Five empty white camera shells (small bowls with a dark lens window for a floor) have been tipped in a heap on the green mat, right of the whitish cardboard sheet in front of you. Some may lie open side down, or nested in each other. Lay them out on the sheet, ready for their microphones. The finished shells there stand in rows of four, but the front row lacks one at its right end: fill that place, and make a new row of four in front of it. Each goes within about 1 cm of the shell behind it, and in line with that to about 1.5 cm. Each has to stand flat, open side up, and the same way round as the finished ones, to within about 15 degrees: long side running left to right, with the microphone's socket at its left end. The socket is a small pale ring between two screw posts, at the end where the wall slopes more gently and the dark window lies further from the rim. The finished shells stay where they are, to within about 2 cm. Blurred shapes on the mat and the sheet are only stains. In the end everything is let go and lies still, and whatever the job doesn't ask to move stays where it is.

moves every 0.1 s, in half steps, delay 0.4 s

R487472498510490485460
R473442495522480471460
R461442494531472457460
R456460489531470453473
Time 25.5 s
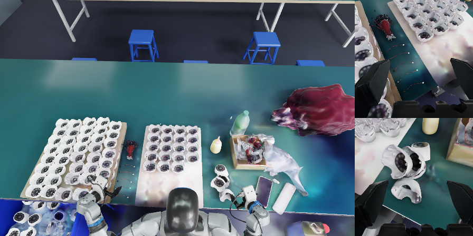C555 R572762322468559574593505536082e572757258 L420746329542557571587496451081e426736265

R460488491525476459485e457462416
R462498494523478467495
R458512503525476472500
R453522508528476471500
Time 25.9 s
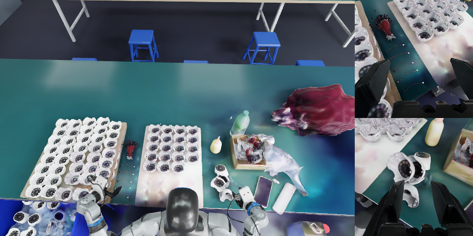C555 R567754321469555578586481547027e570755254 L420746329542557571587496451081e426736265

R453546508525476468500e452486467
R451560509525476468500
R457574514523478467500
R461586511516480468500
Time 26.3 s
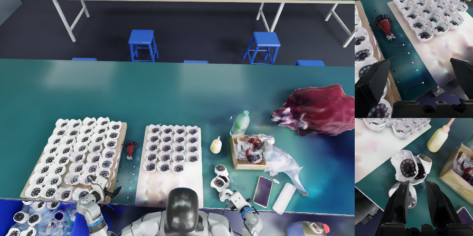C555 R562758319472552581576461552022e561749242 L420746329542557571587496451081e426736265

R466578510513484475500
R470566507509486482500
R479538503505490489500
R486516502502494496500
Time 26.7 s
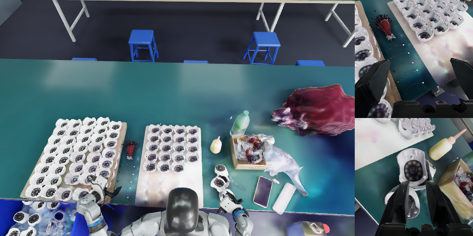C555 R556769322472545585561440552022e553751239 L420746329542557571587496451081e426736265

R491500500
R493496501
R494496499
R494496499
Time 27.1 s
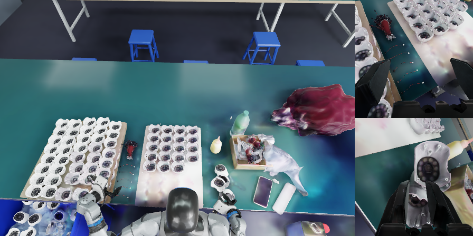C555 R553778323471545585552433553022e550755241 L420746329542557571587496451081e426736265

R496496500
R497496501
hold
hold
R489508521501500503500
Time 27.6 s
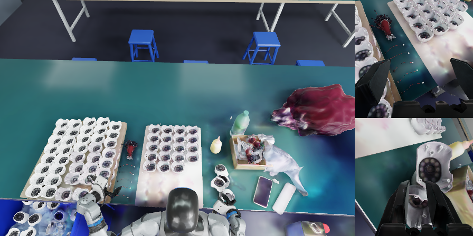C555 R553778323471545585552433553022e550756241 L420746329542557571587496451081e426736265

R477518545502498505500
R478526552
R484532546
R490528533
R491524527
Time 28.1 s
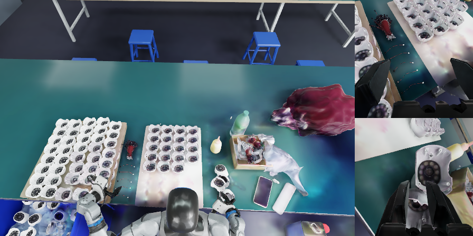C555 R551778327469542585553433552022e550758243 L420746329542557571587496451081e426736265

R495516513
R499510506
R501504503500500500478
R501502503500500500478
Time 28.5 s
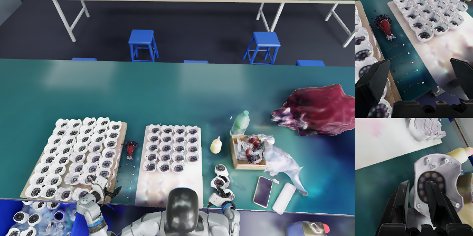C555 R548782334469542585553434552022e551764249 L420746329542557571587496451081e426736265

R499502502500500500491
hold
hold
hold
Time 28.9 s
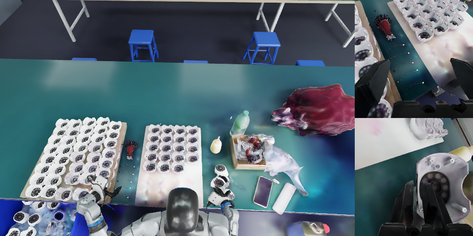C555 R548783334469543585554434553004e551765250 L420746329542557571587496451081e426736265

R502478501
R502454501
R502444501
R500452500
R501474498
R500486500
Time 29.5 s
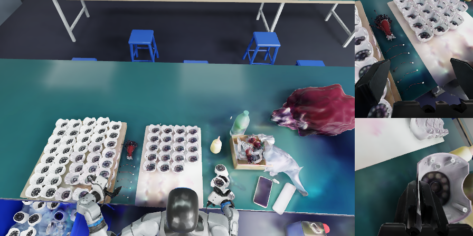C555 R548780334469544585554435553004e552765250 L420746329542557571587496451081e426736265

R502494501
R500496500
hold
hold
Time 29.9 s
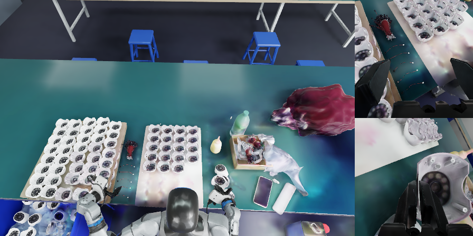C555 R548775334469543585554434553004e553765251 L420746329542557571587496451081e426736265

hold
hold
hold
hold
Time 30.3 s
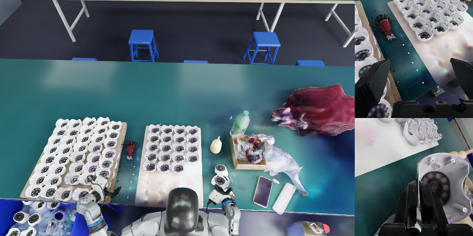C555 R548775334469543585554434553004e554765251 L420746329542557571587496451081e426736265

R503480495493488501497
R503460490486474502497
R500448487480452503497
R496450482477438506497
R475472501467434503497
R453490519461436498497
R435518539452458494497
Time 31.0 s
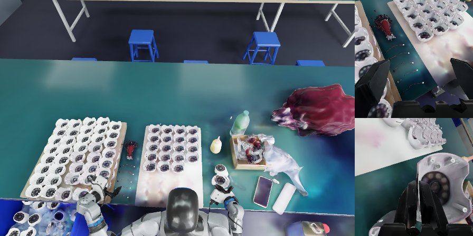C555 R547769333456549575543438566004e562763257 L420746329542557571587496451081e426736265

R430538550446480491497e541442644
R430552559444498487497e512450645
R435560561443508485497
R442566558445512485497
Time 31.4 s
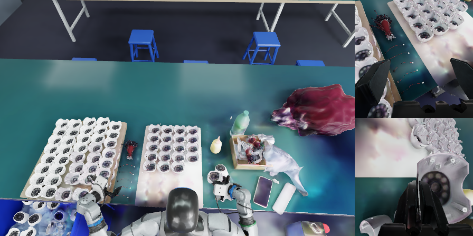C555 R539764336434562541508451587004e577756276 L420746329542557571587496451081e426736265

R449570557446514484497
R468562546458510486497
R484550537470508489497
R500526522486506493497
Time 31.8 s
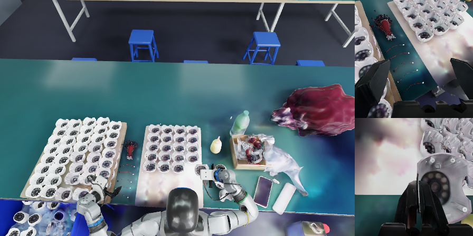C555 R526770345436574521502474597003e578750299 L420746329542557571587496451081e426736265

R502504519
R504492515
R503488517506502501497
R501488516506502501497
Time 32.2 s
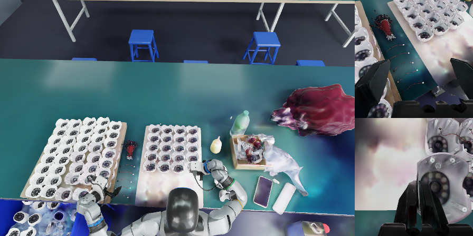C555 R519781351442581502504501600003e569749313 L420746329542557571587496451081e426736265

R501488516506502501497
R502488514506502501497
R500492509
R500494504
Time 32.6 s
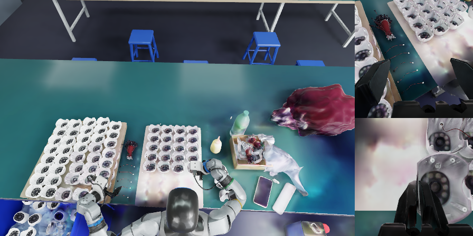C555 R519782351443582501504502600003e569749314 L420746329542557571587496451081e426736265

R500496504
hold
hold
hold
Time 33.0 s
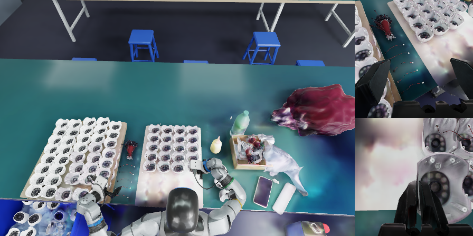C555 R519780353442582503505499600003e569749314 L420746329542557571587496451081e426736265

hold
R496526507502498501497
R495550515503494504497
R497558514501494503497
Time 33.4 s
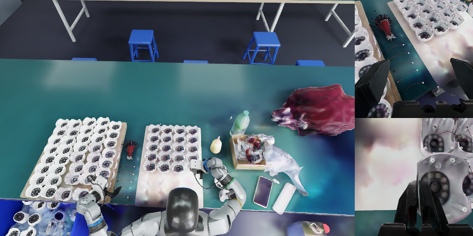C555 R519780353442582504505499600003e568750314 L420746329542557571587496451081e426736265

R499550511502494501497
R499536506
R498532504
R499520502
R501512498
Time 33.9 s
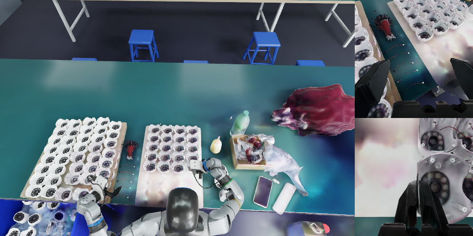C555 R518787356440580504502497600003e566752314 L420746329542557571587496451081e426736265

R502508496498498499514
R500506496500498500513
R500506496498498499509
R498504495
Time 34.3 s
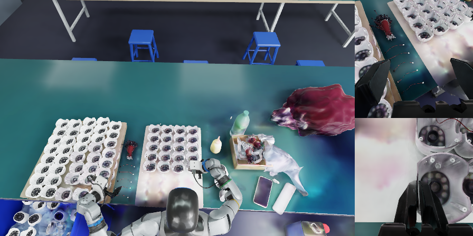C555 R518791357440580504502496600003e565754314 L420746329542557571587496451081e426736265

R500504496
hold
R513482497
R528464498
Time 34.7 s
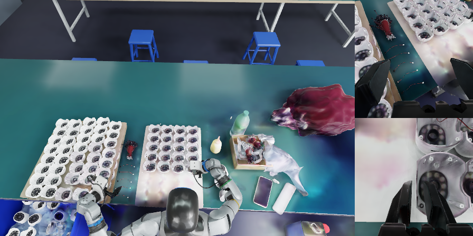C555 R518791357440580504501496600015e565754314 L420746329542557571587496451081e426736265

R535448497
R534442499
R528450498
R521460499e522468496
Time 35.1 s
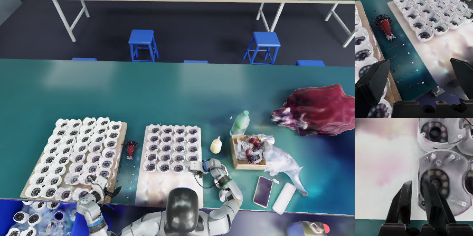C555 R521790356442581503501497600015e567752313 L420746329542557571587496451081e426736265

R509476500e514476498
R503490499
R496500498
hold
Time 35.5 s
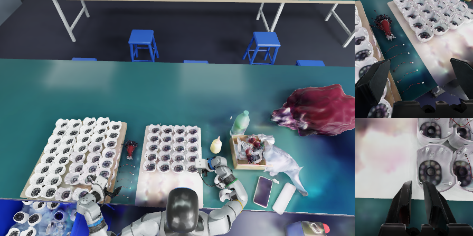C555 R526781356441581503501497600015e570748312 L420746329542557571587496451081e426736265

hold
hold
R502498505503500499500e501500498
R504500513511498496500e502496501
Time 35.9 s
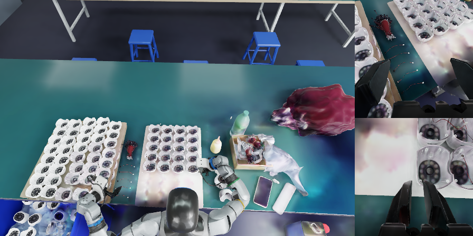C555 R526780356441581503500497600015e572746312 L420746329542557571587496451081e426736265

R509500527522496488500e500494504
R512502542532492480500e499490506
R517498556545488473500e497486510
R519494565552482468500e496482512
R518488572560476465500e495478513
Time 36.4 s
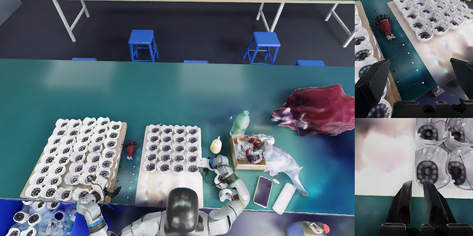C555 R526780358442581506499492600015e572745313 L420746329542557571587496451081e426736265

R514482574565470461500e495476513
R507476571568462458500e495474513
R500472563567454456500e493472514
R494472553565446455500e494468512
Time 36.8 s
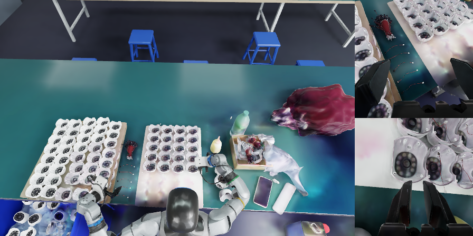C555 R528778369454585527485463592015e571742315 L420746329542557571587496451081e426736265

R487476538560438452500e494468512
R485486521552432450500e493466510
R487500503542428447500e493466510
R497514487530428446500e494464508
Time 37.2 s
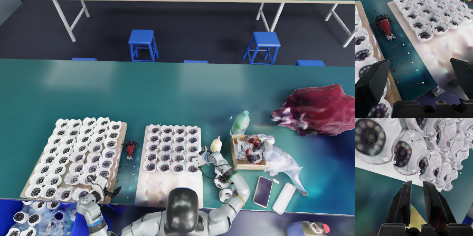C555 R528772380464578551452438562015e570737317 L420746329542557571587496451081e426736265

R512530472516428446500e493466505
R532540463504434444500e493466505
R555546454493440443500e494466504
R574546448483450444500e495466502
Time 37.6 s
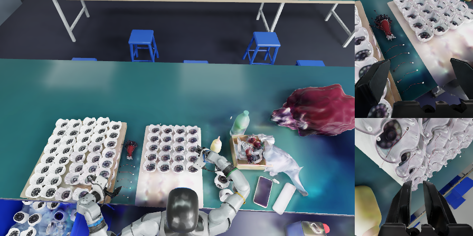C555 R524770382462573556417446514015e568730319 L420746329542557571587496451081e426736265

R591544443474460444500e494470499
R604536440471472447500e494472499
R612526442467482450500e496474498
R611514444469490455500e497476496
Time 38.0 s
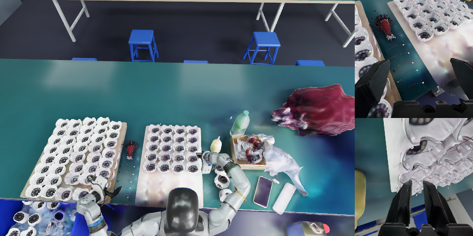C555 R530776374467585542406475478015e567724320 L420746329542557571587496451081e426736265

R605504448469496460500e496480498
R593496453472502466500e497482496
R580494462479506471500e496486498
R562494471484506478500e499490497
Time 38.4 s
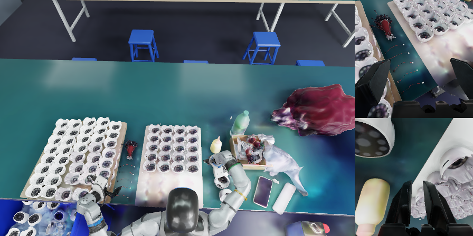C555 R547780364488597522406496465015e566719320 L420746329542557571587496451081e426736265

R545496482489506486500e498494499
R529498492496504491500e500498500
R519498498498504495500
R511500501
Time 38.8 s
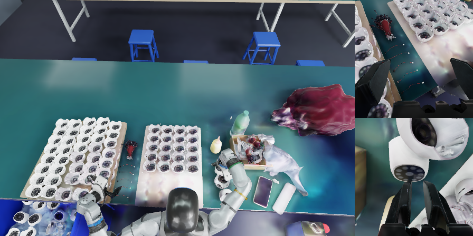C555 R559778357503600508407506465015e566716319 L420746329542557571587496451081e426736265

R511500501
R510500503
R508500502
R508500502
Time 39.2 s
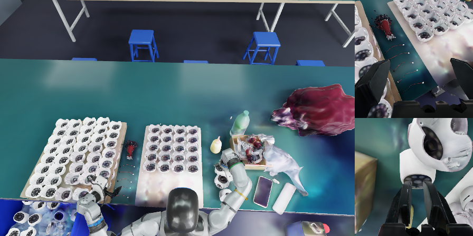C555 R561778356506600505406507466015e566716319 L420746329542557571587496451081e426736265

R504500502
hold
hold
hold
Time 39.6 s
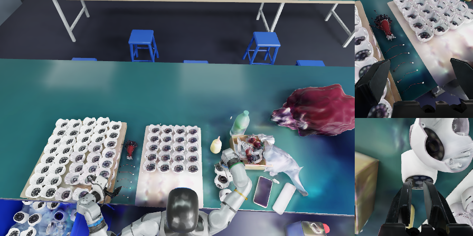C555 R562778356507600505406508467015e566716319 L420746329542557571587496451081e426736265

hold
R500500500500500500540
R500500500500500500540
R500500500500500500540
R500500500500500500533
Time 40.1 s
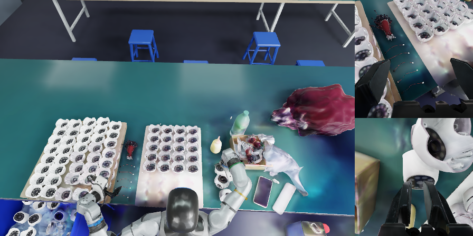C555 R562778356507600505406509467015e566716319 L420746329542557571587496451081e426736265

R500500500500500500520
R500500500500500500508
hold
hold
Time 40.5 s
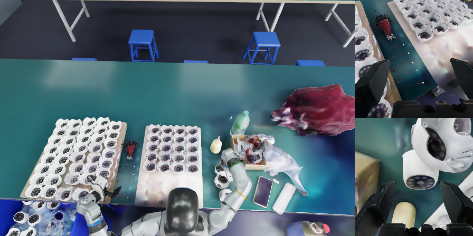C555 R562778356507600505406509467073e566716319 L420746329542557571587496451081e426736265

hold
hold
hold
hold
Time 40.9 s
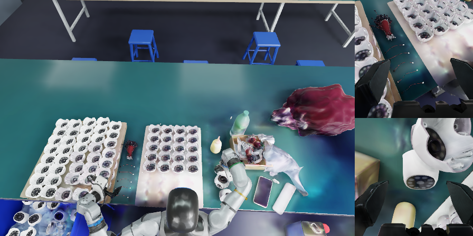C555 R562778356507600505406509467081e565716320 L420746329542557571587496451081e426736265

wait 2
R495516502498498504500
R489532504495498509500
R491540504496498507500
R500538504
R504532502
R502530501
R502518501
R500508500
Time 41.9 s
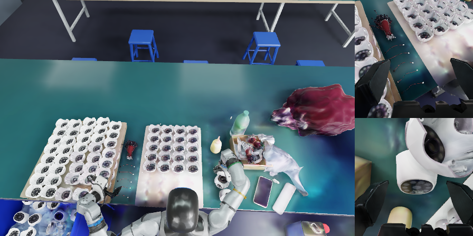C555 R561784356504600503406505465081e565719321 L420746329542557571587496451081e426736265

R500502500499500502466
R501502498499502502466
R503502499500502500479
R501502498500500500487
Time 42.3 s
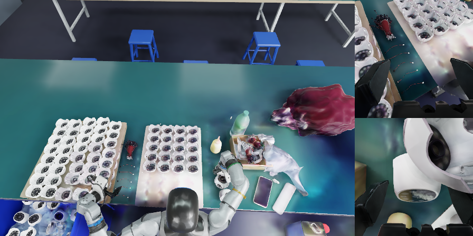C555 R561787357504600504406505465081e565721321 L420746329542557571587496451081e426736265

R501502498500500500487
R498502499499500502487
R498486517
R495472536
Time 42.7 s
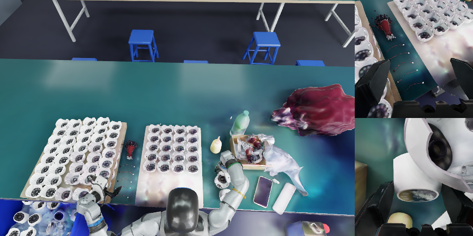C555 R561787357504600504406505465061e565721322 L420746329542557571587496451081e426736265

R503462547
R511462546
R514468534503504495490
R516474526503504495490
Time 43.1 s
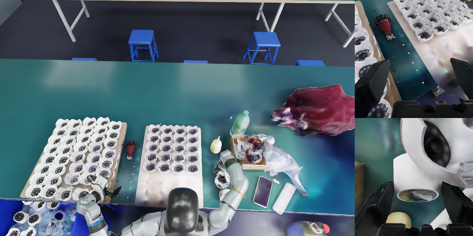C555 R559786359501600503407502464061e562721323 L420746329542557571587496451081e426736265

R515484514
R512490511
R511492505
R507494504
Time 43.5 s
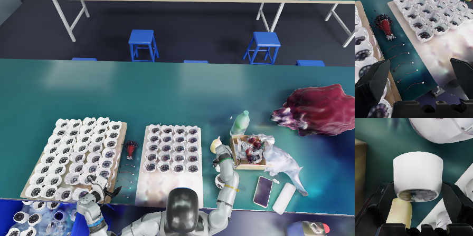C555 R559781365501600502406502466061e554722327 L420746329542557571587496451081e426736265

R507494504
R507494504
R507494504
R504496502
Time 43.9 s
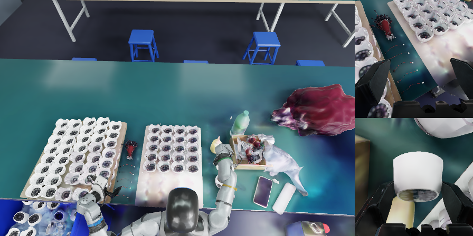C555 R559781366501600503406502466061e552722328 L420746329542557571587496451081e426736265

hold
hold
hold
hold
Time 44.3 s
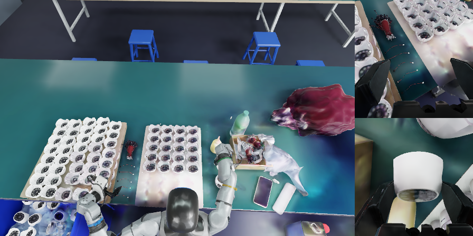C555 R560780366503600503406504466061e552722328 L420746329542557571587496451081e426736265

R470474498504494522490 L529494510513516502460
R439450496510488543490 L556488522522534505460
R393434486516482571490 L596496535539554506460
R358432475520476584490 L620508543547562508477
R336436464524474590490 L636522546553562506489e505548512
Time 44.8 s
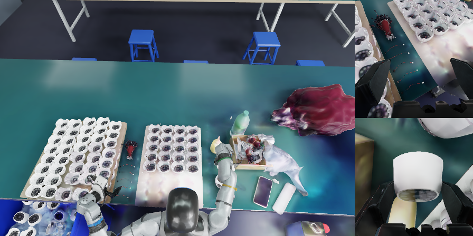C555 R560779367501600504406502466061e555720326 L421746329543556571587498450067e426738265

R322438457527472592490 L640534546553560506500e505546521
R320446449529476593490 L641536544555554503500
R320444449533478595490 L641536544557550502500
R328450449535482591490 L628540540553542502500
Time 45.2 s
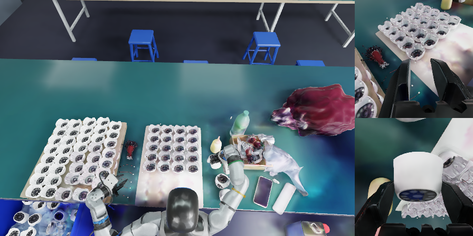C555 R543768363459590514416469456061e565715319 L439745337562540567566520427024e427745268

R342452454537484590490 L618538537548538502500
R362458459537490586490 L593532529538528501500
R377464465539492582490 L574528522529520501500
R409468476535496569490 L543518508515512501500
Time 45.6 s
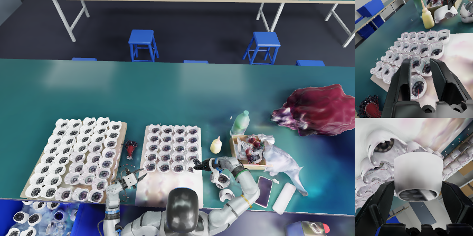C555 R516764354419556518446440441061e574723312 L462750346580518557543548424024e429755275

R436472485530500556490 L522508500505508503500
R471476499520502532490 L511502496
R488480501512502517490 L508498497
R498482504504502509490 L507496499
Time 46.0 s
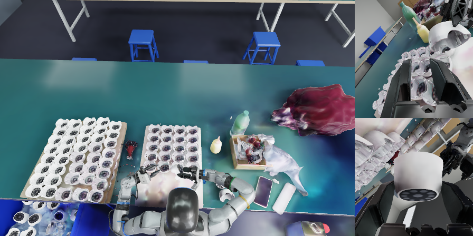C555 R493763346402510518480433428060e573737314 L475754351587508549534563430024e432762283

R497484501501500507490 L507496499
R496486498499500506490 L505498498
R497486496499498506490 L504498497
R497486496499498506490
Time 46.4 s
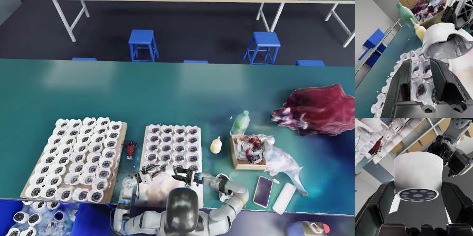C555 R490762346402497520486438423060e570744315 L476755351587509548533563429024e432762284

R496490498
R498496499
hold
hold
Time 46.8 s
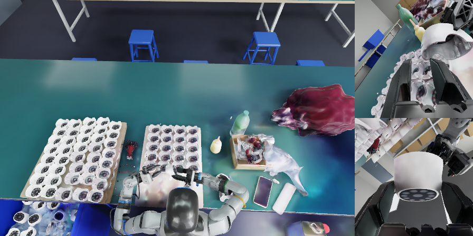C555 R490761346402496519487438422060e570745315 L476754351588509547532563429024e432762285

hold
L518504509498498499500
L535508515496498500500
L542512519
L540512518
L532510516
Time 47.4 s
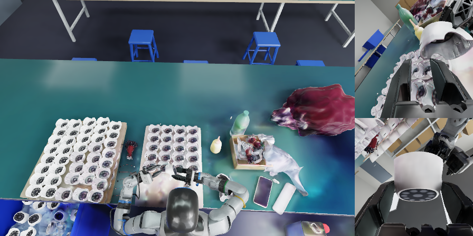C555 R490760346402495519488438423060e570745315 L477754351588508547532563429024e432762286

L527510514
L516508508
L507506504
L502502501500500500475
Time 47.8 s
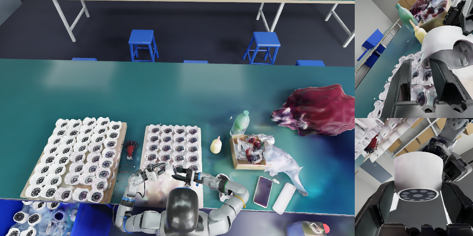C555 R490760346402495519488438423060e570745315 L484755355588509547532562429024e433763289

L502500501501500498475
L502500501501500498489
L501500503501498498493
L499498502501498498493
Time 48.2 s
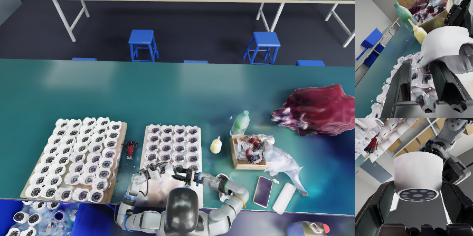C555 R490760346402494519488438423060e570745315 L486756355588510547532562428010e434764290

L499498502501500498493
hold
hold
hold
